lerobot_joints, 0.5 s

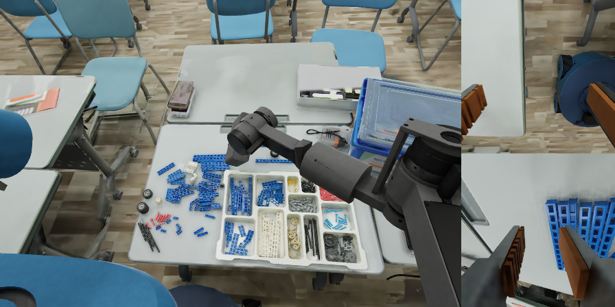R joints 11 79 -59 -105 -50 -35, 544 -130 58, 32 35 -88, -95 14 -29, 23. L joints -47 17 -115 -104 103 -48, 305 434 224, -2 -3 -100, 7 -100 2, 68. Camera 79 -212 749, 54 10 -84, 7 -100 -7
{"right_j1.pos": 10.9, "right_j2.pos": 78.6, "right_j3.pos": -59.2, "right_j4.pos": -104.6, "right_j5.pos": -50.0, "right_j6.pos": -35.1, "right_grip.pos": 33, "left_j1.pos": -46.6, "left_j2.pos": 17.3, "left_j3.pos": -115.0, "left_j4.pos": -104.1, "left_j5.pos": 102.9, "left_j6.pos": -47.7, "left_grip.pos": 100}

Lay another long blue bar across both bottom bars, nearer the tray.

{"right_j1.pos": 10.1, "right_j2.pos": 87.8, "right_j3.pos": -49.6, "right_j4.pos": -102.6, "right_j5.pos": -50.2, "right_j6.pos": -48.3, "right_grip.pos": 32, "left_j1.pos": -46.6, "left_j2.pos": 17.3, "left_j3.pos": -115.0, "left_j4.pos": -104.1, "left_j5.pos": 102.9, "left_j6.pos": -47.7, "left_grip.pos": 100}
